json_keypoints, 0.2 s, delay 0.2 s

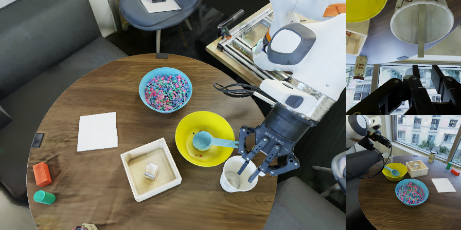R 651 274 179, 70 12 -70, -16 99 1, 24. Camera 857 247 677, -32 -34 -89, -74 67 1
{"arm": {"points": [567.5, 259.1, 263.5, 654.9, 252.2, 178.7, 647.9, 295.2, 179.2]}}

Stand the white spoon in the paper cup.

{"arm": {"points": [558.2, 259.0, 304.9, 644.8, 250.8, 219.4, 637.4, 293.7, 218.9]}}
